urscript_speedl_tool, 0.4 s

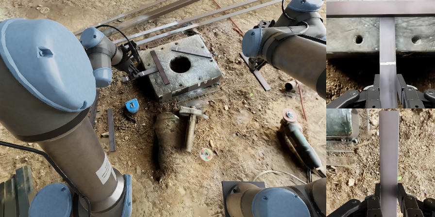R 401 649 467, 0 100 -1, 93 1 36, 25. L -122 743 503, 39 91 15, 37 0 -93, 25. Camera 831, 0 92 40, 100 -1 0

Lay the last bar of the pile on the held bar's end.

speedl(in_tool([0.195, -0.169, 0.029, 0.00, 0.00, 0.00]), a=5) # right
rq_move(255) # right
speedl(in_tool([0.000, 0.000, 0.000, 0.00, 0.00, 0.00]), a=5) # left
rq_move(255) # left
